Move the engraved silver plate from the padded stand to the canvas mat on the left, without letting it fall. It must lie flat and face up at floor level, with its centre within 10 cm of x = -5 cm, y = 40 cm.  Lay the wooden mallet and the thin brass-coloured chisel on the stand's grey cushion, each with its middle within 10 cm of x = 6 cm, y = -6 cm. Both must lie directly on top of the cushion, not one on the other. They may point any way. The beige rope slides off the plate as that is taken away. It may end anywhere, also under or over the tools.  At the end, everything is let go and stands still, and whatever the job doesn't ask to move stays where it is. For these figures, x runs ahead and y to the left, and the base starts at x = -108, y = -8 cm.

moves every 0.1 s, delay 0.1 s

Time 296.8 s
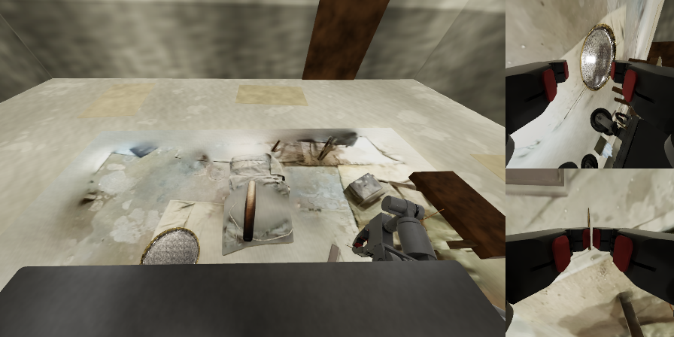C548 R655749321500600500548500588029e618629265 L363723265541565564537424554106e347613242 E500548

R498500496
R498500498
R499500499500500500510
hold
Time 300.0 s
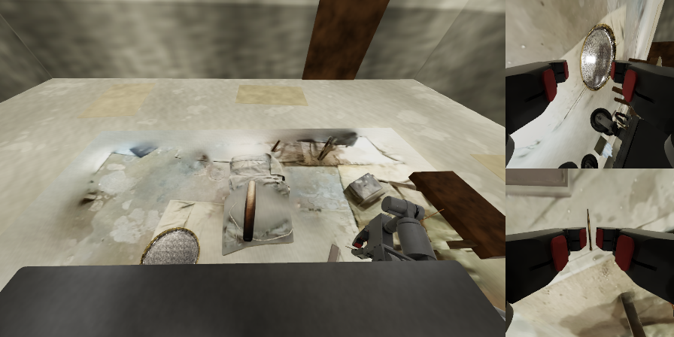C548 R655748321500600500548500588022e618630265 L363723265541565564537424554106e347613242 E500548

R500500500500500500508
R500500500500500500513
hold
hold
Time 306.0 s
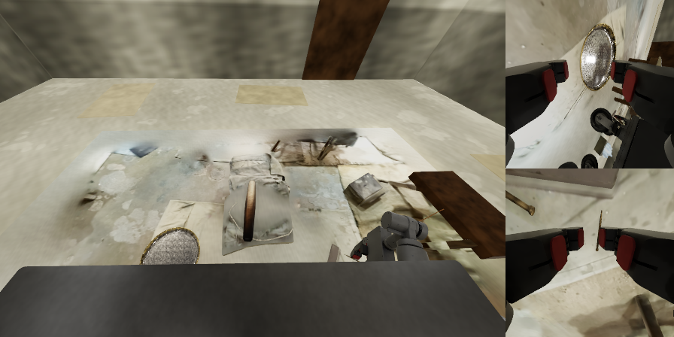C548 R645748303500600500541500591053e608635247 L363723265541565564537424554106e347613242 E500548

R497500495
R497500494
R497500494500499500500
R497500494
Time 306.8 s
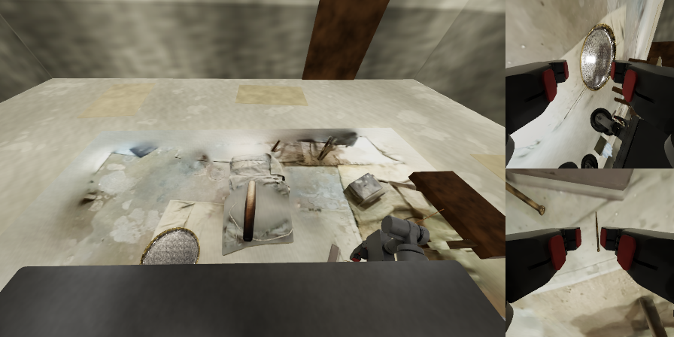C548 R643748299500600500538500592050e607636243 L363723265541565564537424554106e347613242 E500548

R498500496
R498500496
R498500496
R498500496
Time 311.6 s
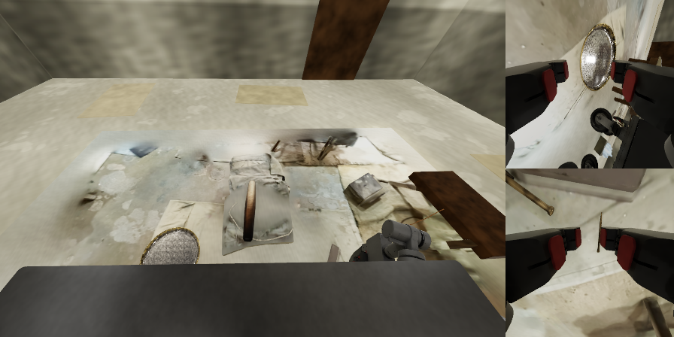C548 R641748296500600500538500593052e605636239 L363723265541565564537424554106e347613242 E500548

hold
hold
hold
hold
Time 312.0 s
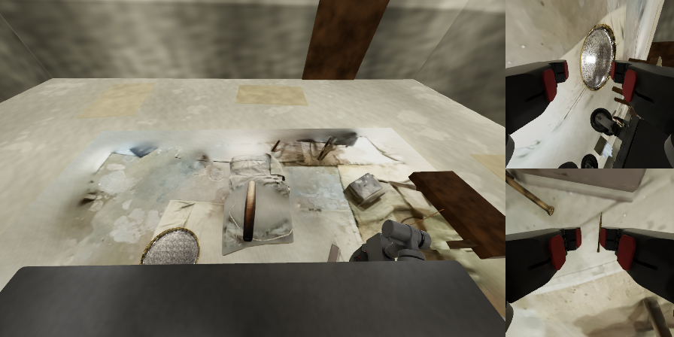C548 R641748296500600500538500593052e605636239 L363723265541565564537424554106e347613242 E500548

hold
hold
hold
hold
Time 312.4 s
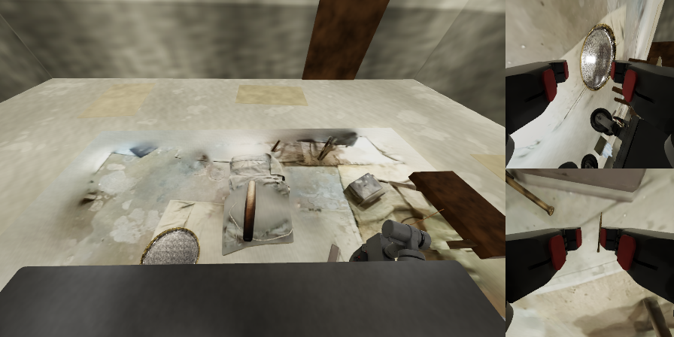C548 R641748296500600500538500593052e605636239 L363723265541565564537424554106e347613242 E500548

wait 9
R499500498
R498500496500499500500
R496500493500497500500
R494500490500497500500
R493500488500497500500
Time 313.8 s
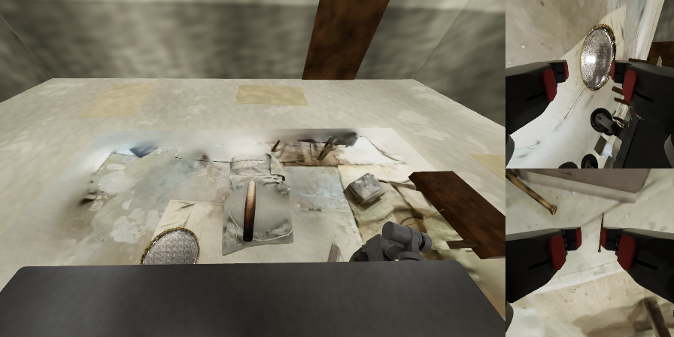C548 R640747294500600501535500594052e603636236 L363723265541565564537424554106e347613242 E500548

R492500487500497500500
R493501488500497500500
R493501489500497500500e501499485
R494501490500497500500e503499485
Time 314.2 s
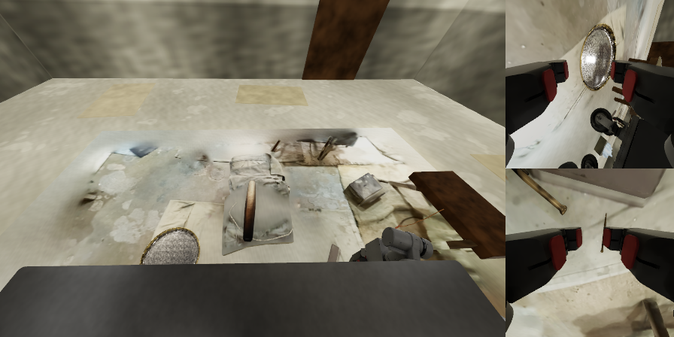C548 R638747289500600501530499595052e602636231 L363723265541565564537424554106e347613242 E500548

R493501489499497500500
R500500500500500500500
R500500500500500500500
R498504498499501501506
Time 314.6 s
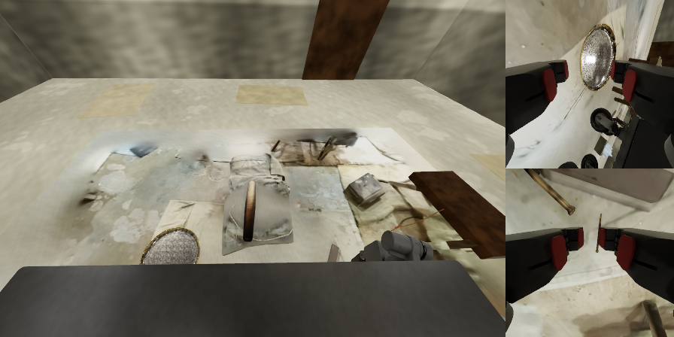C548 R637747288501600501528499596055e601636229 L363723265541565564537424554106e347613242 E500548

R501501503
hold
hold
R500501500500500500506
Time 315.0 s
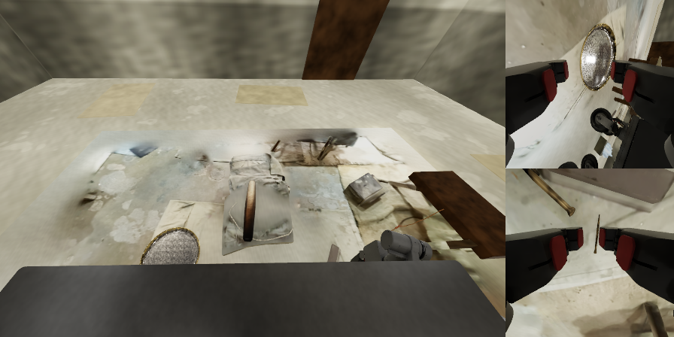C548 R636748287500600500528500596056e601636229 L363723265541565564537424554106e347613242 E500548

hold
hold
R500500500500500500506
hold
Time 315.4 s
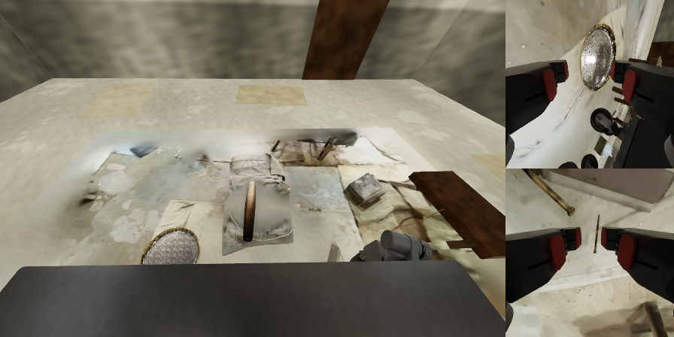C548 R637748288500600500528500596055e601636229 L363723265541565564537424554106e347613242 E500548

hold
hold
R500500500500500500506
hold
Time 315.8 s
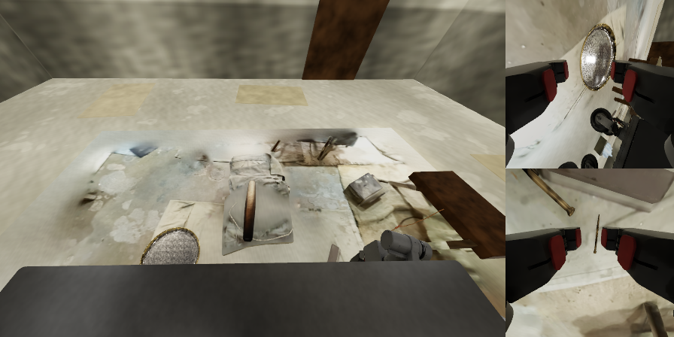C548 R637748288500600500528500596054e601636229 L363723265541565564537424554106e347613242 E500548

hold
R500500500500500500505
hold
hold
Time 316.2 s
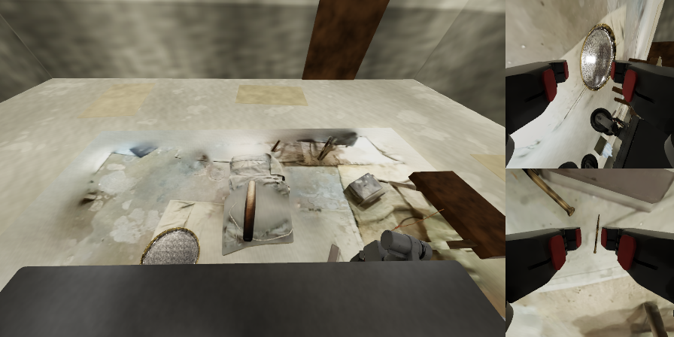C548 R637748288500600500528500596047e601636229 L363723265541565564537424554106e347613242 E500548

hold
R500500500500500500507
hold
hold
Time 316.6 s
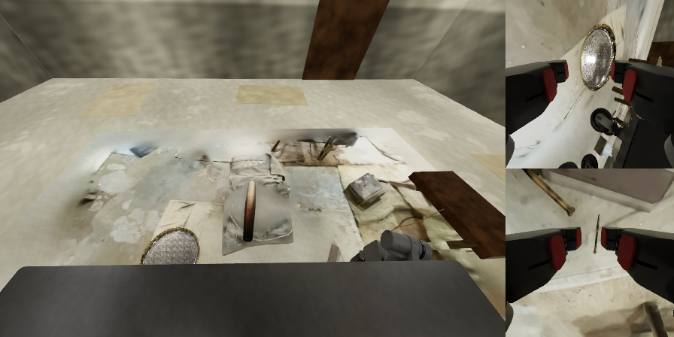C548 R637748288500600500528500596044e601636229 L363723265541565564537424554106e347613242 E500548

R500501500500500500505
R500501500500500500506
hold
hold
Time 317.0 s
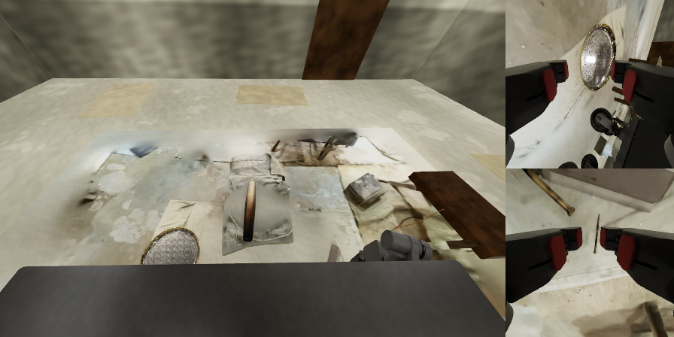C548 R637748288500600500528500596044e601636229 L363723265541565564537424554106e347613242 E500548

R500500499500500500508
hold
hold
R500500500500500500505
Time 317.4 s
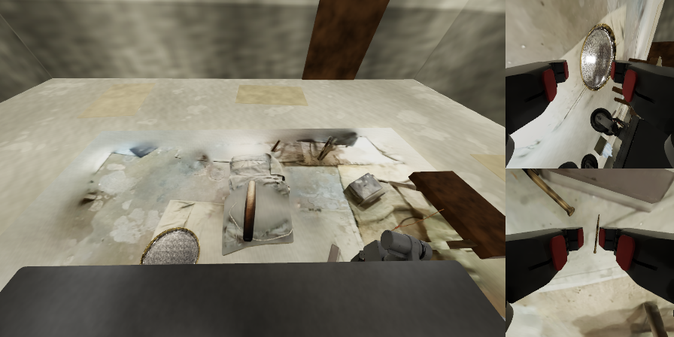C548 R637748288500600500528500596051e601636229 L363723265541565564537424554106e347613242 E500548

R500500500500500500505
hold
hold
R500500500500500500510
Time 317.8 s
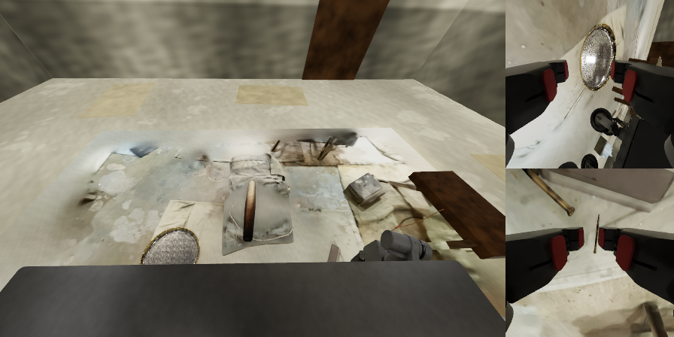C548 R637748288500600500528500596049e601636229 L363723265541565564537424554106e347613242 E500548

hold
hold
R500501500500500500506
R500501500500500500505
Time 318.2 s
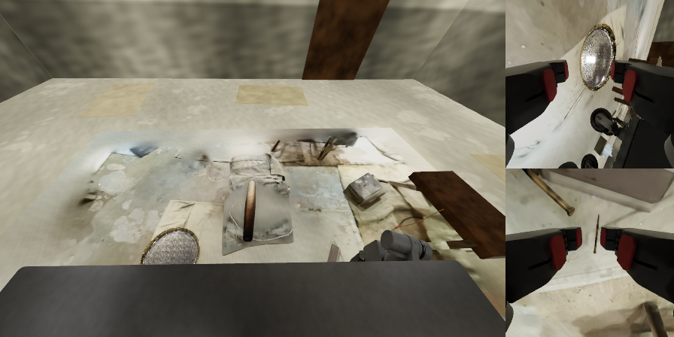C548 R637748288500600500528500596053e601636229 L363723265541565564537424554106e347613242 E500548

hold
hold
R500500500500500500507
hold
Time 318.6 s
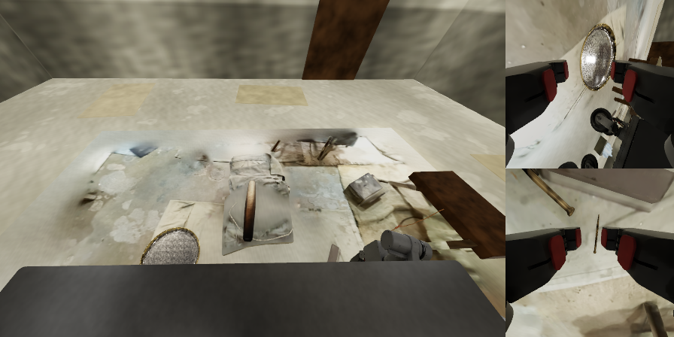C548 R637748288500600500528500596055e601636229 L363723265541565564537424554106e347613242 E500548

hold
R500500500500500500505
R500500500500500500506
hold
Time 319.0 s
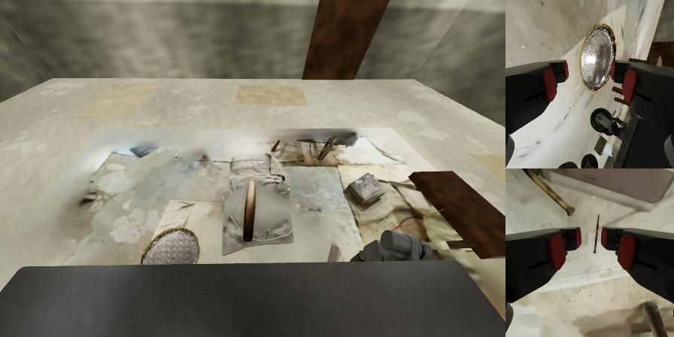C548 R637748288500600500528500596050e601636229 L363723265541565564537424554106e347613242 E500548

hold
R500500500500500500507
hold
hold
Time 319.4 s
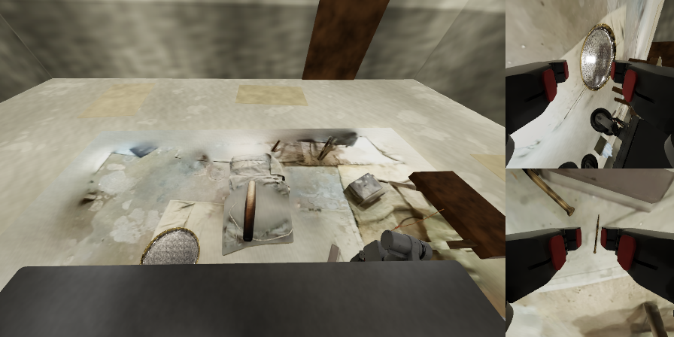C548 R637748288500600500528500596044e601636229 L363723265541565564537424554106e347613242 E500548

R500501500500500500506
R500501500500500500506
hold
hold
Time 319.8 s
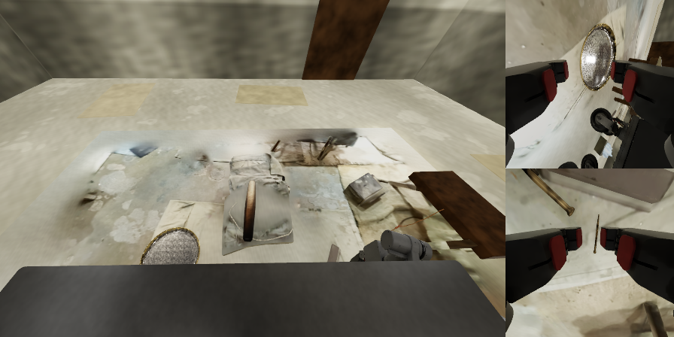C548 R637748288500600500528500596043e601636229 L363723265541565564537424554106e347613242 E500548

R500500500500500500508
hold
hold
hold
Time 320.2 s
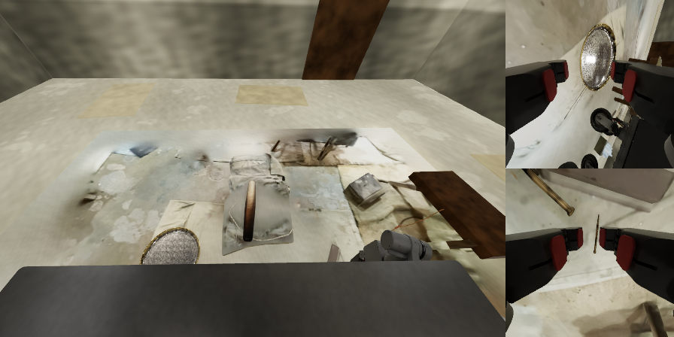C548 R637748288500600500528500596045e601636229 L363723265541565564537424554106e347613242 E500548

R500500500500500500509
hold
hold
R500500500500500500506
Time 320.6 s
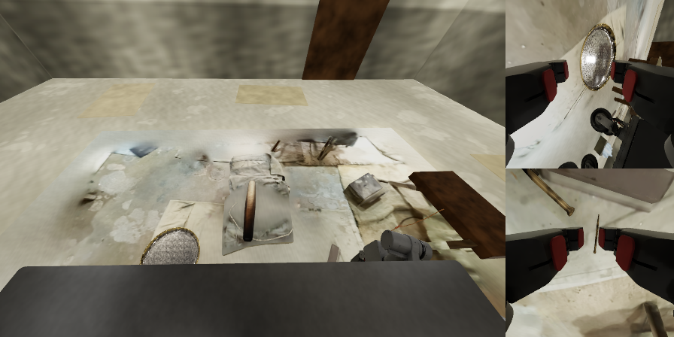C548 R637748288500600500528500596054e601636229 L363723265541565564537424554106e347613242 E500548

hold
hold
hold
R500501500500500500506
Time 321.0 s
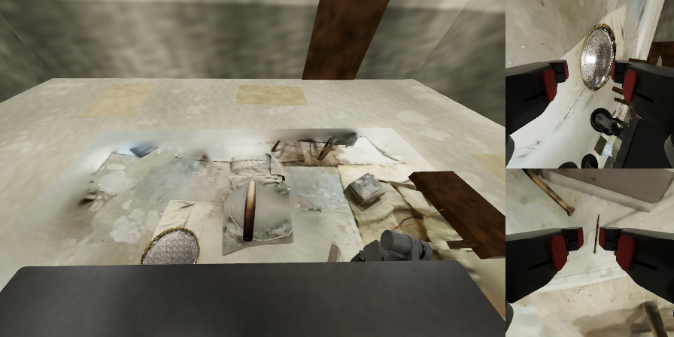C548 R637748288500600500528500596056e601636229 L363723265541565564537424554106e347613242 E500548

hold
hold
R500500500500500500506
R500500500500500500505
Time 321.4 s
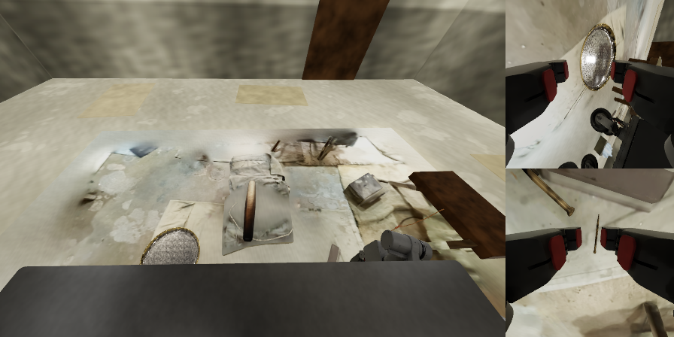C548 R637748288500600500528500596056e601636229 L363723265541565564537424554106e347613242 E500548

hold
hold
R500500500500500500507
hold
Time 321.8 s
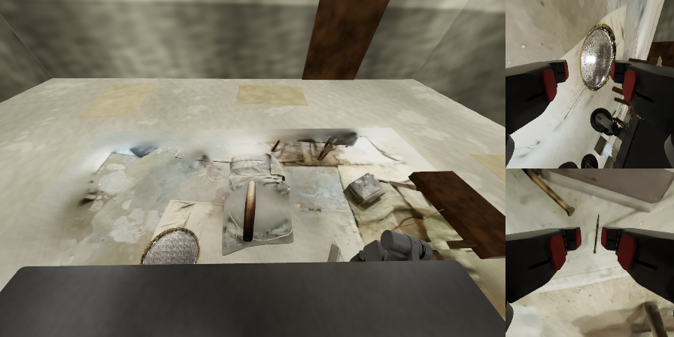C548 R637748288500600500528500596055e601636229 L363723265541565564537424554106e347613242 E500548

hold
R499501498499499500500
R498501497499499500506
R497501494499499501500
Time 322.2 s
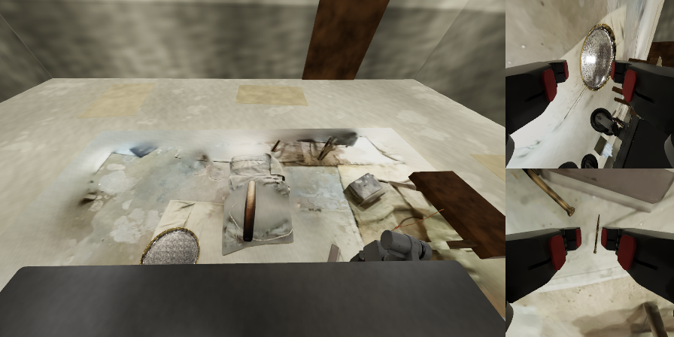C548 R636748287500600500528500596053e601636229 L363723265541565564537424554106e347613242 E500548

R496500493498499501500
R496500495499499500506
R498500496499499500500e506499494
R497501494e508499494
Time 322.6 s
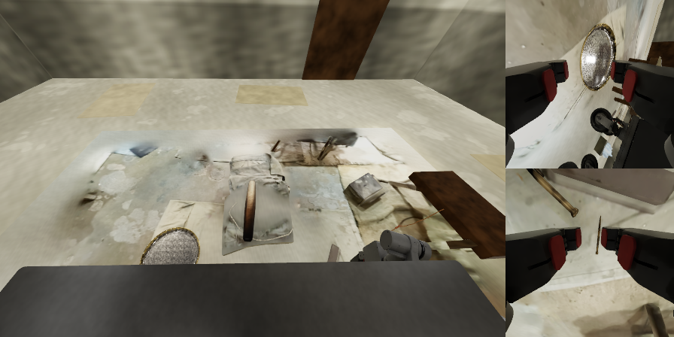C548 R635747286499600498526502597045e602635229 L363723265541565564537424554106e347613242 E500548

R497500495499499501505
R498500495499499500507
R498500498
R499500497
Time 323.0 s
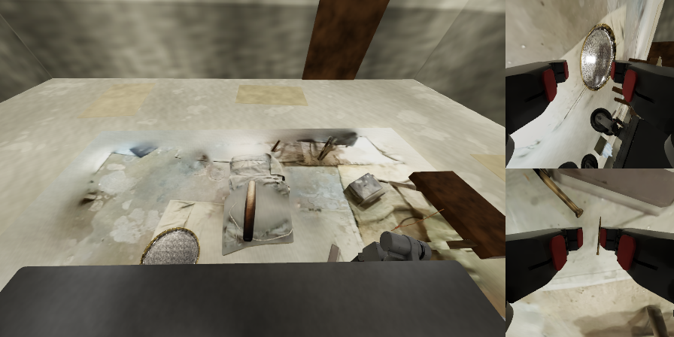C548 R635747284500600497525503597051e603635227 L363723265541565564537424554106e347613242 E500548

R498500496500500500505
R498501496e505499493
R497501496e506499493
R498500497
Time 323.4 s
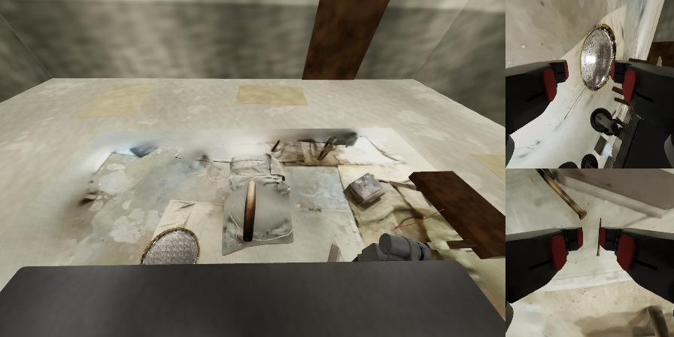C548 R633748282499600497525503597050e603635225 L363723265541565564537424554106e347613242 E500548

R498500496
R498500496
R498500496
R498500497
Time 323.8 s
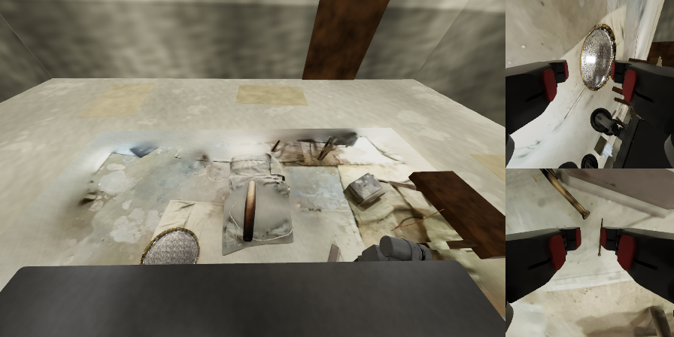C548 R633748280499600497525503597053e604635223 L363723265541565564537424554106e347613242 E500548

R498501497e505499494
R498501496e506499494
R498500498
hold
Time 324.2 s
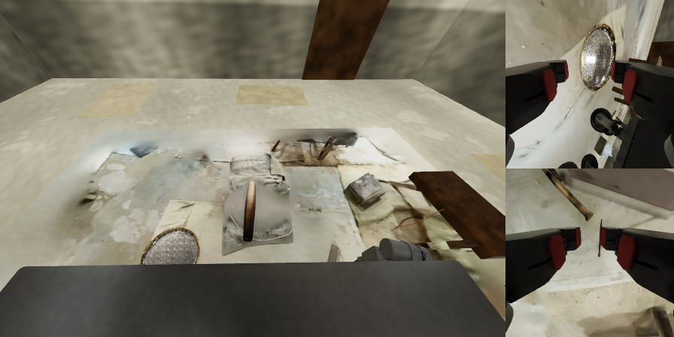C548 R632748280499600497525503597052e604634221 L363723265541565564537424554106e347613242 E500548

hold
hold
hold
hold
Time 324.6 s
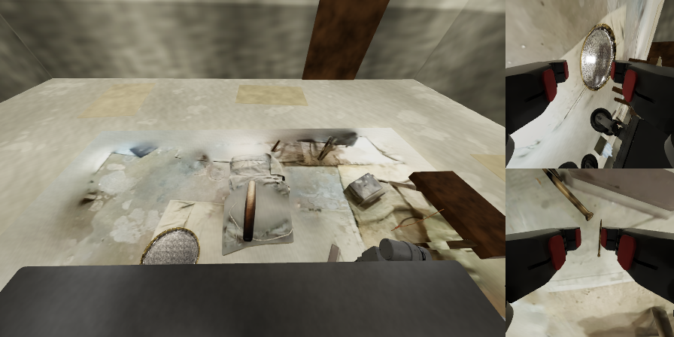C548 R632747279499600497525503597055e604634221 L363723265541565564537424554106e347613242 E500548

hold
hold
R500500500500500500505
hold
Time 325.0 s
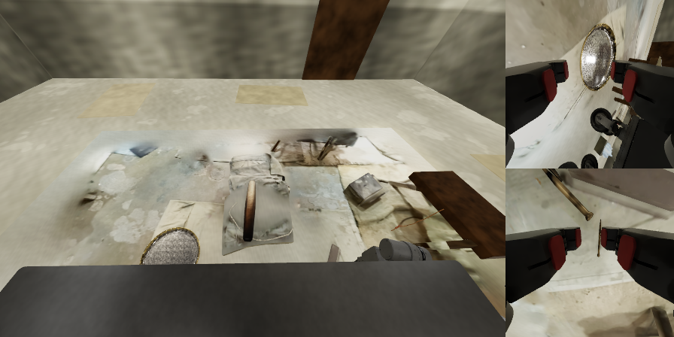C548 R632747279499600497525503597055e604634221 L363723265541565564537424554106e347613242 E500548

hold
hold
R500501500500500500507
hold
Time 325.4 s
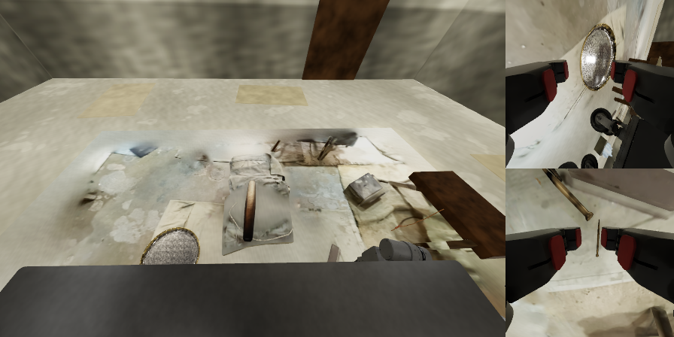C548 R632747279499600497525503597054e604634221 L363723265541565564537424554106e347613242 E500548

hold
hold
hold
hold
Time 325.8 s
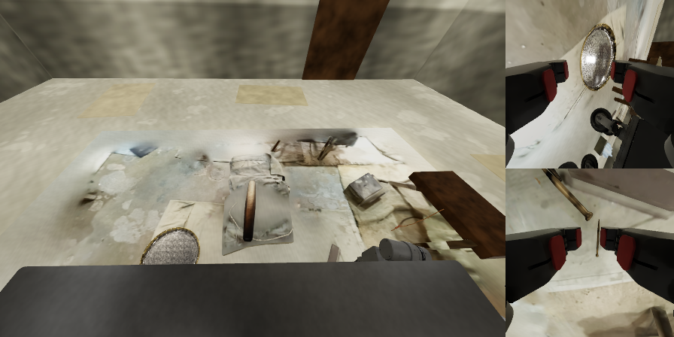C548 R632748280499600497525503597052e604634221 L363723265541565564537424554106e347613242 E500548

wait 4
R500497500
R500495500
R504494499
R508493498
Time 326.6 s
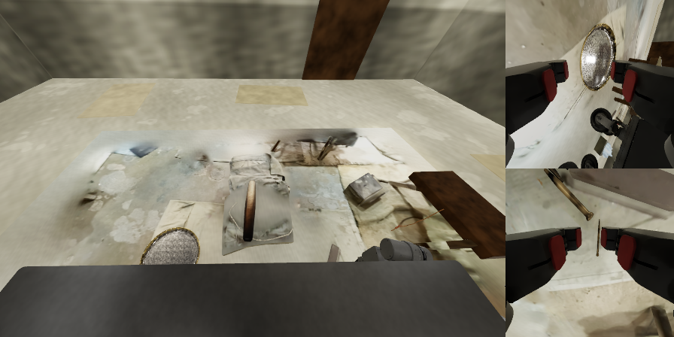C548 R632746279499600497525503597055e605634221 L363723265541565564537424554106e347613242 E500548

R511496496
R512499494
R512499493
R512499493500500499507
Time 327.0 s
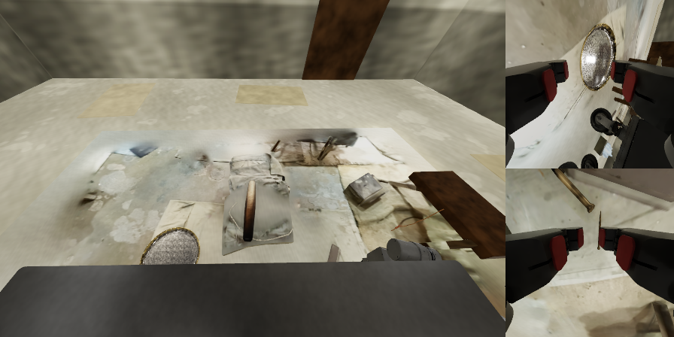C548 R637745277499600497526503597056e607634220 L363723265541565564537424554106e347613242 E500548

R511500495
R510500495
R511500496
R510501495500500500506
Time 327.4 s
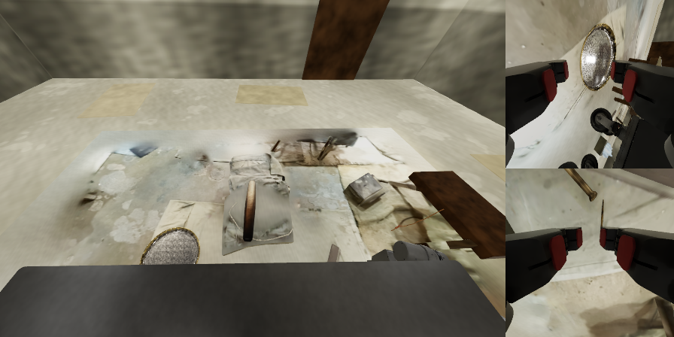C548 R641744275500600497526503597053e609633219 L363723265541565564537424554106e347613242 E500548

R509501496
R507501497
R507500498500500500508
R506500497
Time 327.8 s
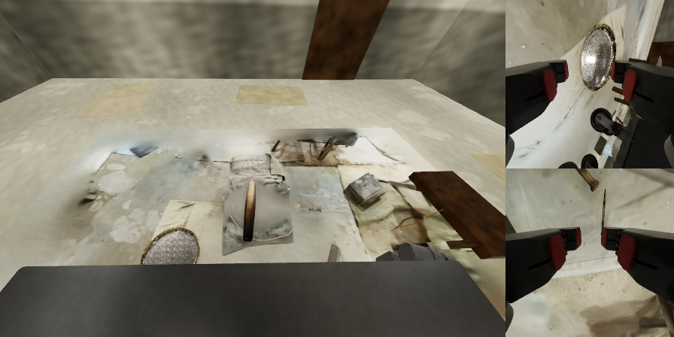C548 R645745273500600497526503597055e612633218 L363723265541565564537424554106e347613242 E500548

R506501497
R505501498500500500505
R504500499500500500506
R503501499
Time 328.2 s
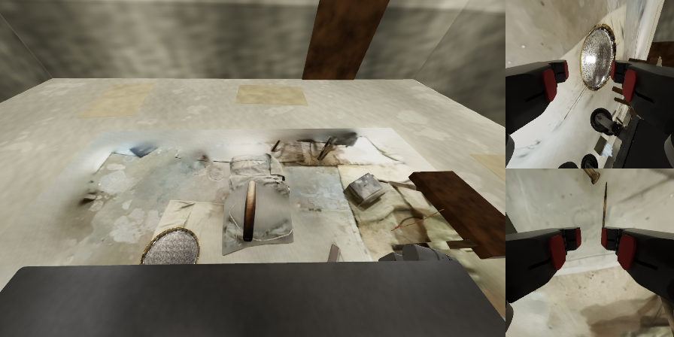C548 R647745273500600497526503597053e613633218 L363723265541565564537424554106e347613242 E500548

R504501498
R504501498500500500505
R504502498500500500505
R504502499
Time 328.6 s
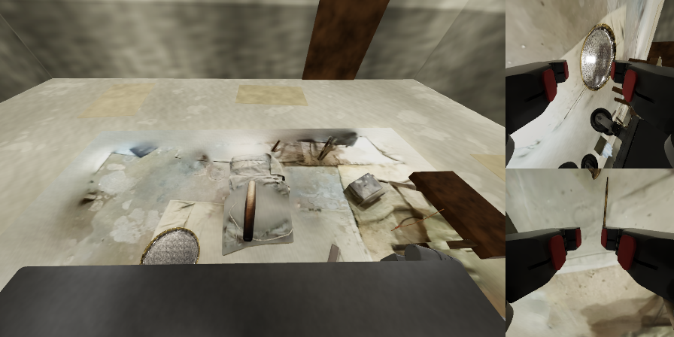C548 R648745272500600497526503597054e614633217 L363723265541565564537424554106e347613242 E500548

R504502499
R503501499500500500506
R502503499500500500505
R501505500
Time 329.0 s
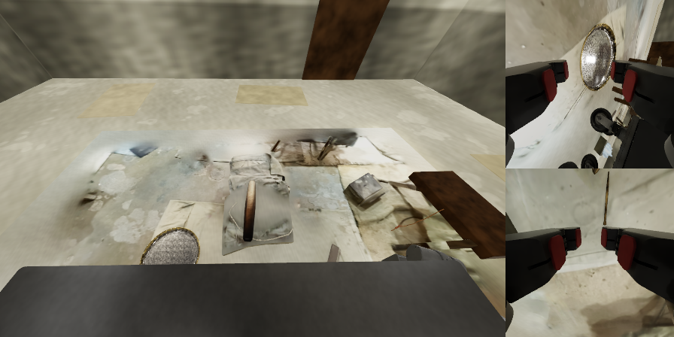C548 R650746271500600497526503597047e614633217 L363723265541565564537424554106e347613242 E500548

R500503500
R500502500500500500506
R500502501
hold
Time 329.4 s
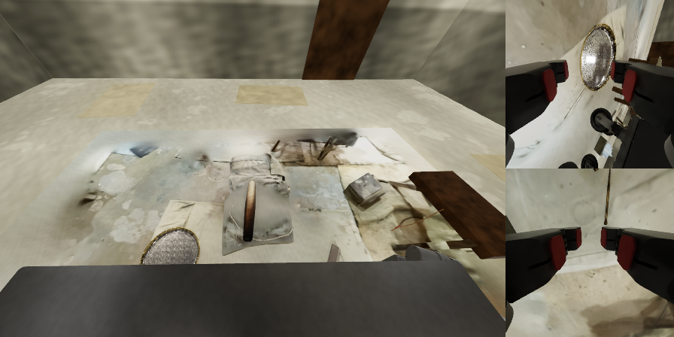C548 R650747271500600496526504596043e614633217 L363723265541565564537424554106e347613242 E500548

R500500500500500500506
R500500500500500500505
hold
hold
